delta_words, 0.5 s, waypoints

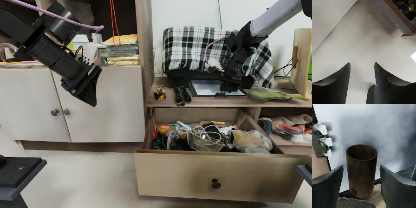R 333 250 739, -24 88 41, 9 -40 91, 58. L -203 178 454, 42 75 51, 66 13 -74, 39. Camera 289, -2 41 91, 100 4 0

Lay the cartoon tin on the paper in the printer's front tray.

R left 7 up 61 near 5 tipaway 5 cw 2 tipleft 2 open 1 L right 0 tipaway 0 open 1
